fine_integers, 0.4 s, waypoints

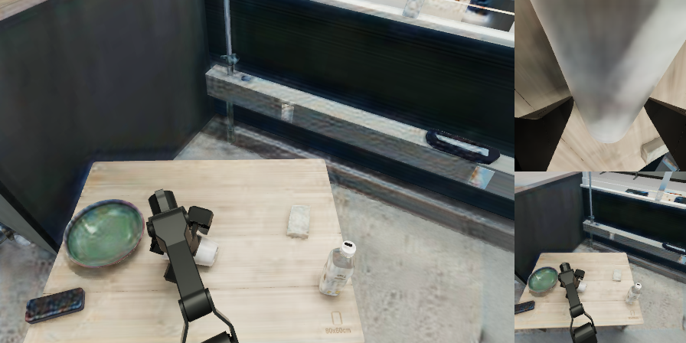R 512 144 48, 30 -18 -94, 88 -33 34, 85. Camera 99 37 841, 65 -6 -76, -7 -100 3
51182,14403,4781,23225,15812,2039,8454

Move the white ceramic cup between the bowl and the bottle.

51299,14322,4109,23227,15829,2034,4518
